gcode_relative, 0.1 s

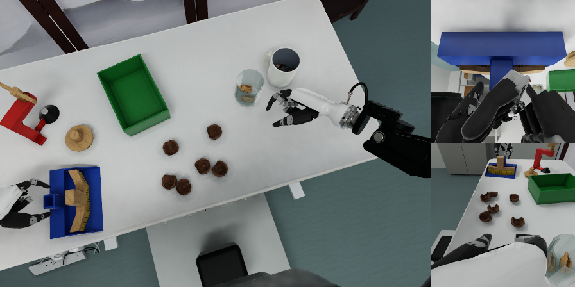R 404 -217 136, -7 88 -47, 100 8 0, 36, tips -18 136 187, -13 184 188, -25 143 149, -46 147 143, -68 151 138. L 358 372 79, -9 -76 -64, 99 -12 0, 59, tips 43 106 189, 42 196 191, 49 130 148, 69 135 140, 89 138 129. Camera 191 -17 810, 26 -7 -96, -26 -96 0

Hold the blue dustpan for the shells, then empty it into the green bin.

T1 G91 G1 X0.0 Y0.0 Z0.0 A0.0 B0.0 C0.0 S42.4
T2 G91 G1 X-1.1 Y-0.3 Z-2.4 A0.0 B0.0 C0.2 S53.2
